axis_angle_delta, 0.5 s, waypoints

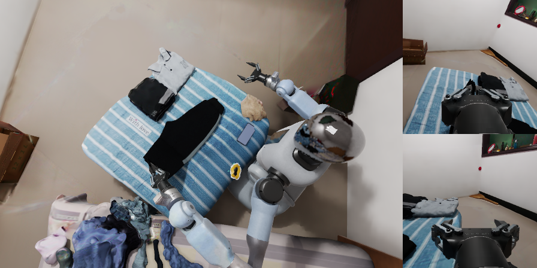R 506 -318 161, 96 12 -25, 13 -99 0, 103. L 451 472 402, 85 -12 -51, 2 -96 27, 10. Camera 238 373 1414, 13 -16 -98, -74 -67 1

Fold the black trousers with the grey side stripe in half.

right position: 0.0 0.0 0.0
left position: 0.1 -6.3 2.8; rotation: 0.17 -0.95 -0.26 1.3; gripper: 0.0
